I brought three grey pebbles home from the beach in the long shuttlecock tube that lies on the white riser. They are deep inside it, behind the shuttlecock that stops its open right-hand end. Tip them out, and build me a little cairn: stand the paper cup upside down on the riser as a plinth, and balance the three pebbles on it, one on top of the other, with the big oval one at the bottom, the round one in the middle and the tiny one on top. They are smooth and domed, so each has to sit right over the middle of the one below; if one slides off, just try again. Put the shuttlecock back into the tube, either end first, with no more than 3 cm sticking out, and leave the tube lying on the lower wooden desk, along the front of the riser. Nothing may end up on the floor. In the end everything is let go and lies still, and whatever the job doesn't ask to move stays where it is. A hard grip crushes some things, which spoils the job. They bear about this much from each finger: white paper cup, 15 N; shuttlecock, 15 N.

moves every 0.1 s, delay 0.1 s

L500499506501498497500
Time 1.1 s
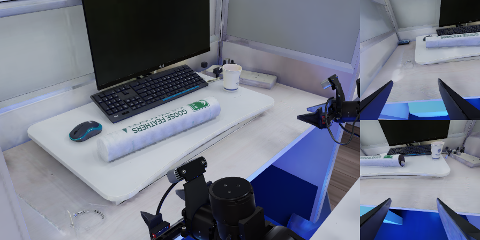C529 R596618470421532553559514580088 L497614373430525567570507571088

L500497511501496494500
L498490521504490490500
L497484530507486486500
L496480540510481481500
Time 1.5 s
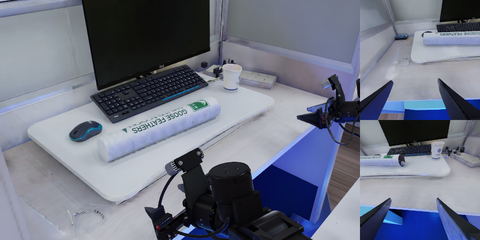C529 R596618470421532553559514580088 L498615380430534563567501574088

L496479546511478477500
L498482549511477475500
L499487548509477473500
L500489547508477472500
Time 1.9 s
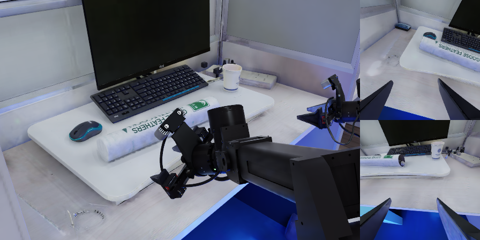C529 R596618470421532553559514580088 L497608399429550550545476586088

L501490546507478472500
L503495546507479472500
L505498546506479472500
L505502547506479472500
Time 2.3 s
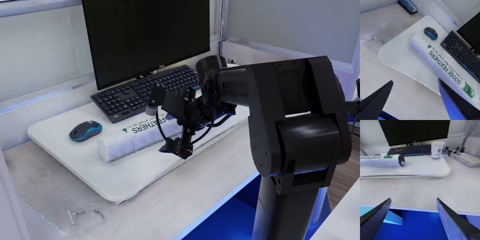C529 R596618470421532553559514580088 L497603420439569539509457590088

L504504547505479472500
L504507546505479472500
L505509546505480472500
L505508540504482475500
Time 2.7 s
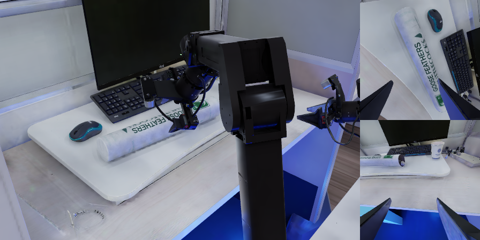C529 R596618470421532553559514580088 L498604442457584532471453583088

L505507534503484477500
L504505521501488484500
L503505511500492489500
L502502503499496494500
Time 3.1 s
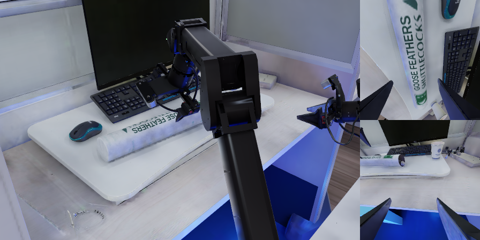C529 R596618470421532553559514580088 L499607455473591531446459573088

L501500499499498497500
L501500496
L501500497
L500500497
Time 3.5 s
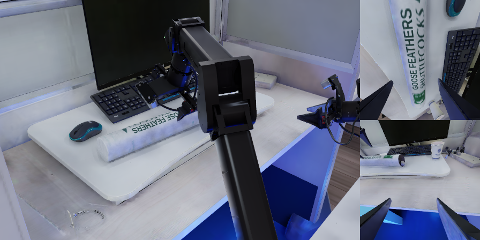C529 R596618470421532553559514580088 L499607456476592531442461572088

L500499497
L500499498
L500499498
hold
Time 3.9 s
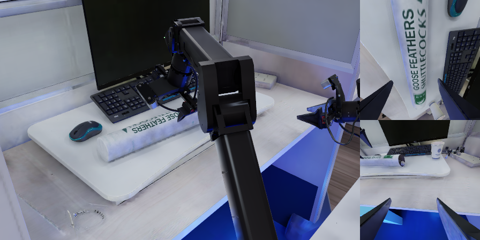C529 R596618470421532553559514580088 L499608456476592530442462572088

hold
hold
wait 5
L499503501
L498507502
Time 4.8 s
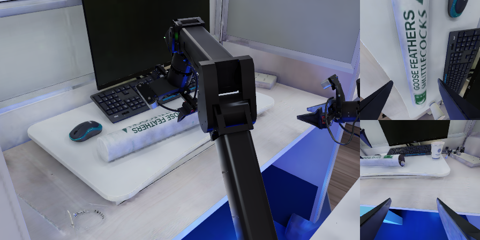C529 R596618470421532553559514580088 L499608455476593530442462572088

L496515505500500501500
L495520507500501502500
L494521508
L494520508
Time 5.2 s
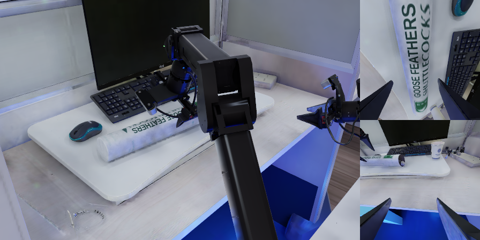C529 R596618470421532553559514580088 L498613457475592529442462572088

L495519507
L497514504
L498512504
L497512504
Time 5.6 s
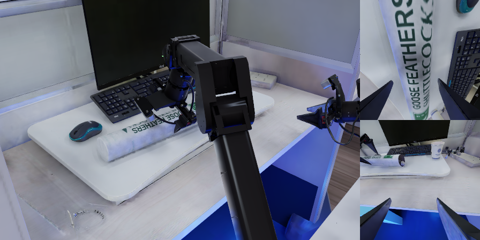C529 R596618470421532553559514580088 L497618458475592530442461572088

L498513504
L498512504
L499510503
L498511503
